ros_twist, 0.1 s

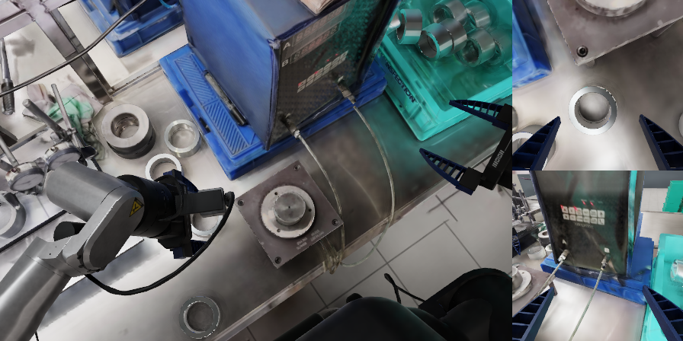R 236 -416 231, 89 36 -27, 37 -93 -3, 102. L 365 3 92, -15 -35 -93, -92 40 0, 91. Camera 182 -7 923, 23 -15 -96, -55 -83 0

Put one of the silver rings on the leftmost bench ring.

right_twist: {linear: {x: 0.000, y: 0.000, z: 0.000}, angular: {x: 0.00, y: 0.00, z: 0.00}}
right_gripper: {position: 0.102}
left_twist: {linear: {x: 0.017, y: -0.008, z: -0.053}, angular: {x: -0.10, y: 0.06, z: 0.02}}
left_gripper: {position: 0.092}
